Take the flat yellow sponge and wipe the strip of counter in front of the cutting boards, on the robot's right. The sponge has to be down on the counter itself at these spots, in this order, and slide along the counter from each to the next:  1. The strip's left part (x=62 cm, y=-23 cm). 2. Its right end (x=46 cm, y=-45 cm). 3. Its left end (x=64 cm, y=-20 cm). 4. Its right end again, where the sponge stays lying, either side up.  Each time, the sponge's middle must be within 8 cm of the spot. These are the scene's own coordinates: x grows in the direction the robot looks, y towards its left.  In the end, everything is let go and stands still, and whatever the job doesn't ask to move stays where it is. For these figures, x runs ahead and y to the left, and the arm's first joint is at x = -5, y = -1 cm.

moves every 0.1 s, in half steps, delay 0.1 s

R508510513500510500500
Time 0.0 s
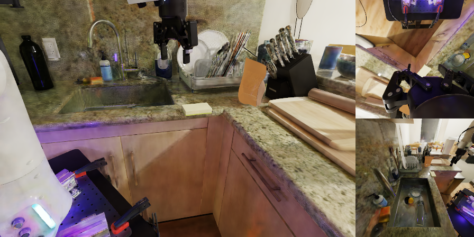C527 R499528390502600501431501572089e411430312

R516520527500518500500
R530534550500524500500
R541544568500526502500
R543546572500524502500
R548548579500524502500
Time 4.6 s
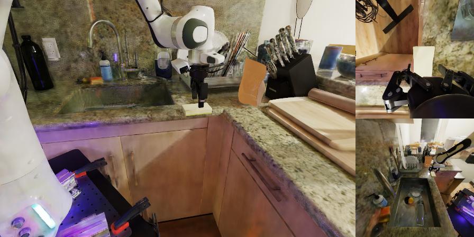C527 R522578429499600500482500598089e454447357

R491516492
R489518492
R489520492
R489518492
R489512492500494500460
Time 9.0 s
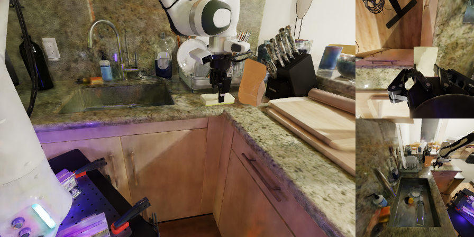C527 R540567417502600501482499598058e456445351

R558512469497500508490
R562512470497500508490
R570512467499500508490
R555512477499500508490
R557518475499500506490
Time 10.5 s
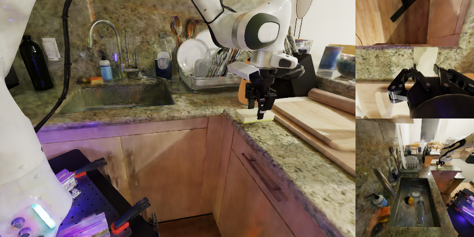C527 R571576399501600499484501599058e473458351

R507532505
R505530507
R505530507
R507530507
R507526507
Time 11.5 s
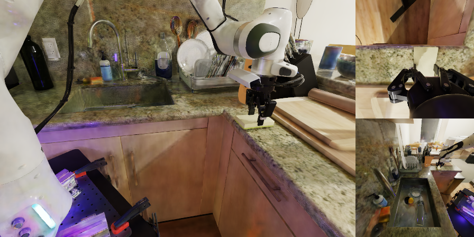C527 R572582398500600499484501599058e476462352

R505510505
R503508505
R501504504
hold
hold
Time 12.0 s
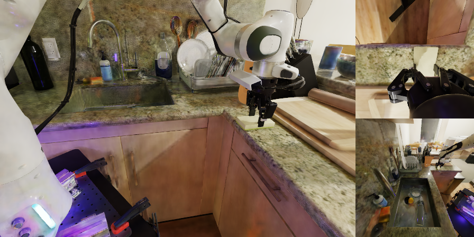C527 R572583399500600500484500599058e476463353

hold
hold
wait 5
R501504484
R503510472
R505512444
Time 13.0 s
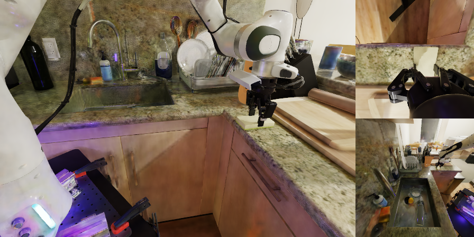C527 R573583399500600500484500599058e476463353

R507516420
R508518406
R504516393
R499514386
R493512387
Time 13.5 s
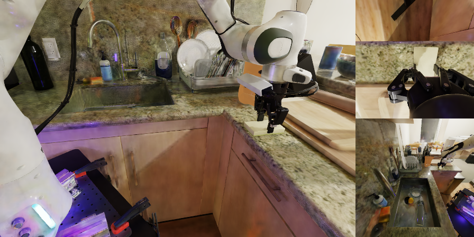C527 R577584388501600500485500599058e478463350

R489512387
R485514386
R484514392
R484512390
R484512388
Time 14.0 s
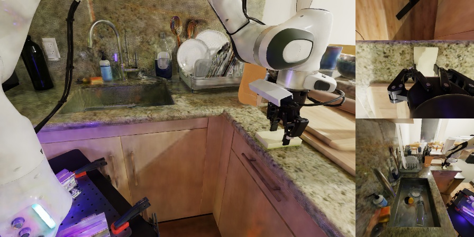C527 R581583370501600500485500599058e479461344

R484514392
R484514392
R484516390
R483516396
R484516392
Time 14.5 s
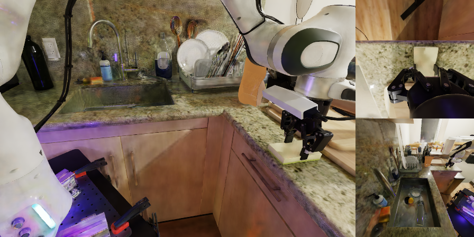C527 R583583355501600500485500599058e479459338

R484516392
R483516396
R482514412
R480514428
R475514467
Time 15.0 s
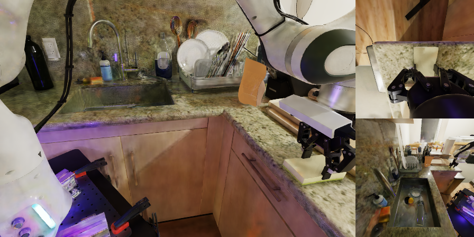C527 R585583336501600500485500599058e481459332

R472514499
R469514541
R466512571
R463512597
R463514585
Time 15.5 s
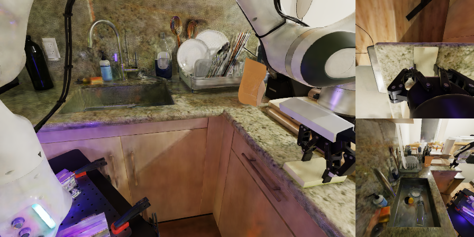C527 R584584337501600500484501599058e480459332

R460514591
R458516592
R457516598
R460516581
R459516584
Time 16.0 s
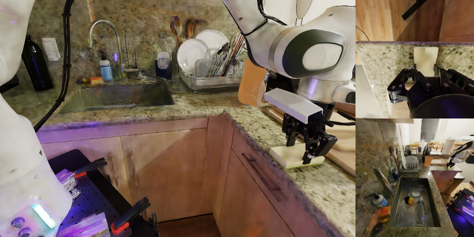C527 R582583353501600500483500599058e479459338

R459516588
R459516597
R462514579
R466514583
R467514586
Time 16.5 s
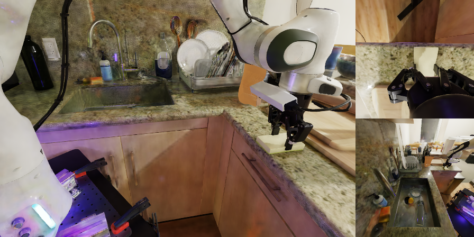C527 R579584367501600501483499599058e477459343

R468514594
R473516575
R475518579
R478520582
R479518590
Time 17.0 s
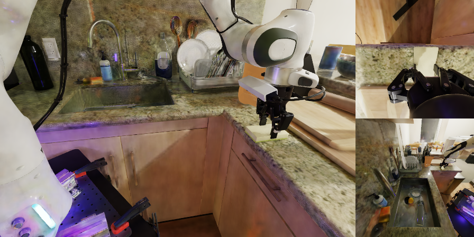C527 R575583382501600502483499599058e476459348

R482518572
R479518576495502505490
R479520580495502505490
R477518589495502505490
R480520572495502505490
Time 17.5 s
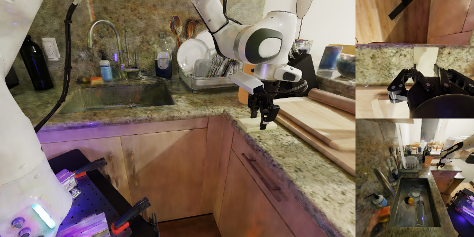C527 R573583397501600502483498599058e475462353

R482522560495500505490
R484524546495502505490
R489522516495502505490
R493520491495502505490
R497520457495502505490
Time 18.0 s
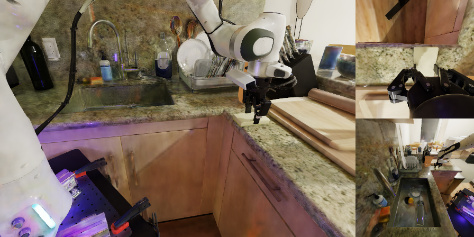C527 R571584406501600502483498599058e475464356

R502518427495502503490
R507518398495502503490
R502518401495500505490
R498520390495498505490
R491518387495498503490
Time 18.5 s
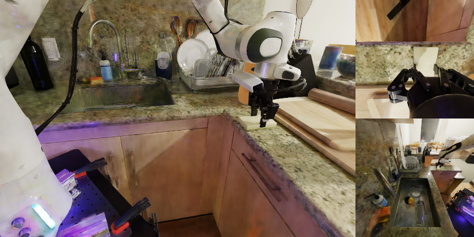C527 R575584398501600502485498599058e477464353

R488518380495498503490
R482516400495498503490
R481516395495498503490
R481518393495498503490
R485516386
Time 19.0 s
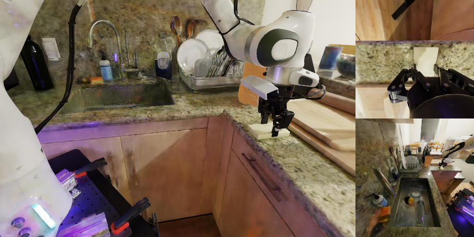C527 R578584383501600501485499599058e478462348

R482514404
R482516400
R483516398
R484514390
R481514408
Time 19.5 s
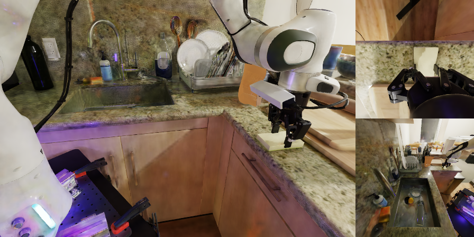C527 R580584369501600500485500599058e478460344

R481514406
R482516402
R483516394
R482514412
R482514416
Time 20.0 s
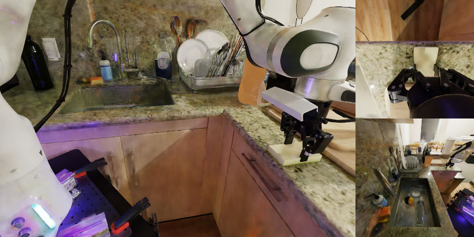C527 R583584352501600500485500599058e479459338

R482514426
R481514432
R480512436
R481512442
R480514450
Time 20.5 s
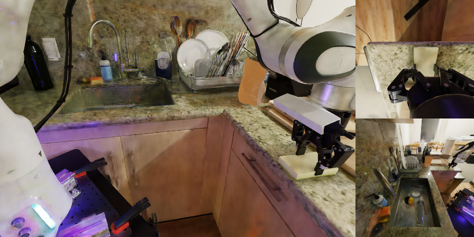C527 R584584342501600500485500599058e480459334

R478514460
R480516464
R479516466
R481516466
R481518466
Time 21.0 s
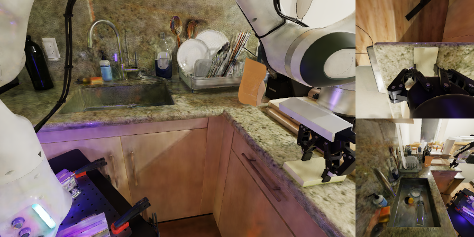C527 R585584336501600500485500599058e481459332

R481518466
R481518470
R480518476
R479518480
R479520482
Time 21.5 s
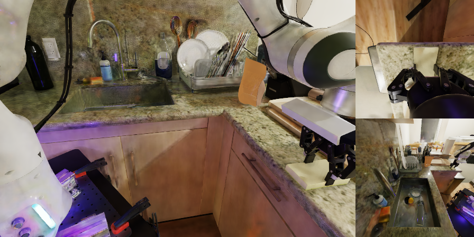C527 R585584334501600500485500599058e481459331

R500500500500500500490
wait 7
R498500500500500500531
R498500500500500500531
R498498500500500500531
R498496500500500500523
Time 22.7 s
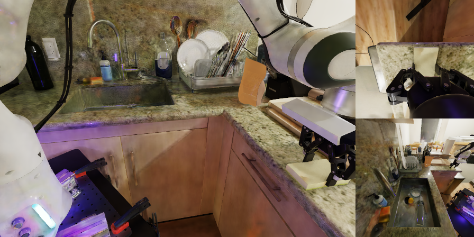C527 R585584334501600500485500599070e481459331

R500480498500500500514
R500462498498500500505
R498428500
R492396499
R476370498
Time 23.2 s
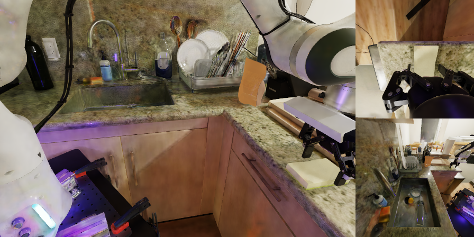C527 R586581334502600500484500599089e480458331

R461358493
R449372489
R439394488
R443434490
R450466494
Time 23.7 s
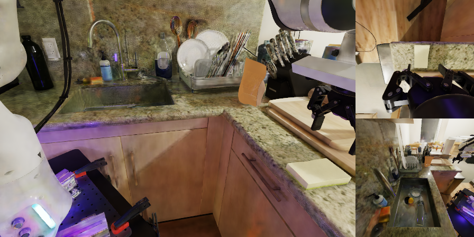C527 R584559333503600501484500599089e472449329

R460486495
R468494497
R474492498
R476490498
R480488499
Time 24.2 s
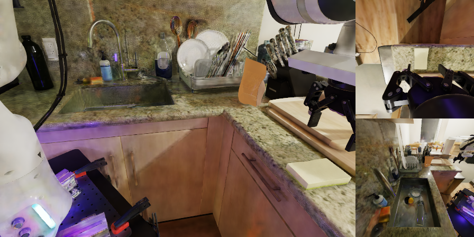C527 R581558333502600500484500599089e469447328

R484488499
R490492498
R496496499
hold
hold
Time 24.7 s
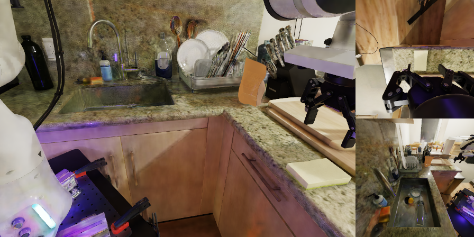C527 R579556333501600499485501599089e467445329

R504504501
R504502501
R504502501
R504502501
R504502501
R504502501
R504502501
R504502501
R504502501
R504502501
R504502501
R504502499
R504502499
R504502501
R504502501
R504500501
R504500501
R506498501
R504498501
R504500501
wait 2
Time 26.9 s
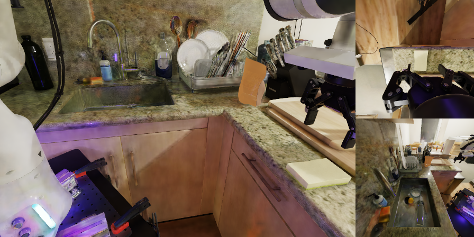C527 R579556333501600499485501599089e467446329

hold
hold
hold
hold
hold
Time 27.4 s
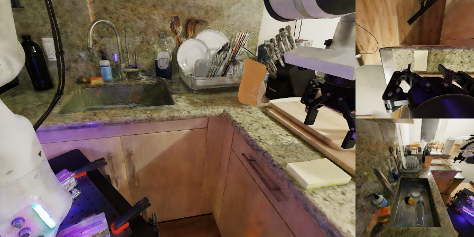C527 R579556333501600499485501599089e467446329

done
